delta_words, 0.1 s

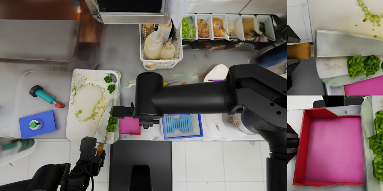R 19 674 -31, 2 97 -26, 3 26 97, 18. L -198 679 -172, 3 98 21, 99 0 -17, 29. Camera 707, 1 99 14, 100 -1 0

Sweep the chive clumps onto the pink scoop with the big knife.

R right 0 tipaway 0 close 18 L right 12 near 1 tipaway 0 close 9
